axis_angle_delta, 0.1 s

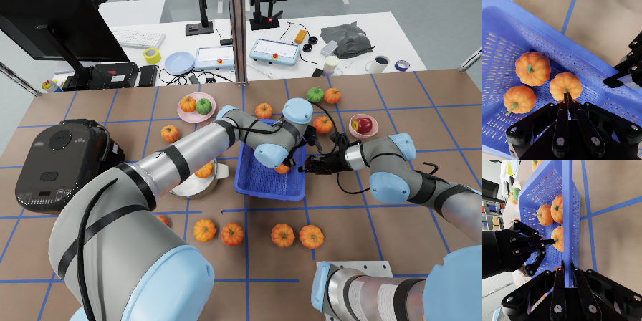R 441 -229 104, 11 66 -74, -13 -73 -67, 14. L 493 -156 85, -1 0 -100, -94 -35 1, 4. Camera 158 -17 806, 43 3 -90, -2 -100 -5

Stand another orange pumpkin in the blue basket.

right position: 0.0 0.0 0.0; rotation: -0.70 -0.53 0.49 0.1; gripper: 0.0
left position: 0.0 0.1 -0.5; gripper: 0.0
